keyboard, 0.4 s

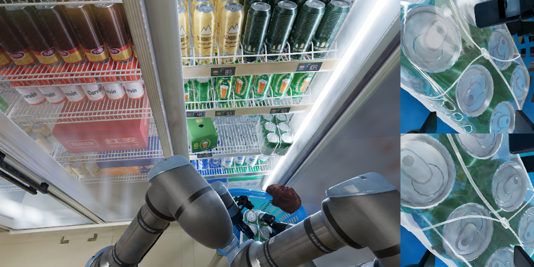R 325 1095 249, -35 87 35, -57 -49 66, 87. L 221 1086 210, 49 75 -45, 43 -65 -62, 87. Camera 890, 0 80 60, 100 0 0

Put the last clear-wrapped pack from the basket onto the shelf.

L> d1 f1
